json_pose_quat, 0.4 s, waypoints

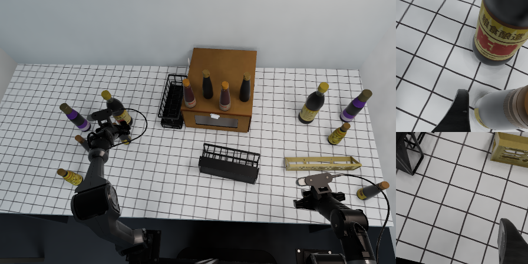R 205 -252 178, 49 14 -86, 26 -97 -1, 24. L 412 473 133, 58 24 -78, 38 -93 0, 69. Camera -6 2 1029, 42 13 -90, 11 -99 -10
{"right": {"position": [0.205, -0.252, 0.178], "rotation": [0.040, -0.955, -0.126, -0.264], "gripper": 0.024}, "left": {"position": [0.412, 0.473, 0.133], "rotation": [0.065, -0.926, -0.181, -0.326], "gripper": 0.069}}

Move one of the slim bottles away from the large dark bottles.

{"right": {"rotation": [0.039, -0.955, -0.126, -0.265]}, "left": {"position": [0.412, 0.472, 0.132], "rotation": [0.064, -0.925, -0.180, -0.329], "gripper": 0.029}}
